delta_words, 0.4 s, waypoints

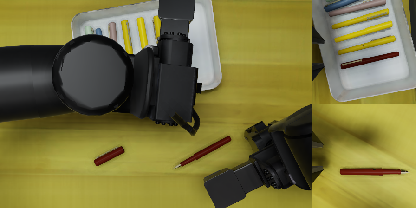R 179 654 -64, 0 100 0, -47 0 88, 31. L 11 602 38, 1 100 1, 100 -1 -9, 32. Camera 698, -2 100 2, 100 2 0

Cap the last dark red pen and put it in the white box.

R left 61 up 1 away 1 tipaway 0 open 1 L left 70 down 22 near 59 cw 25 open 1
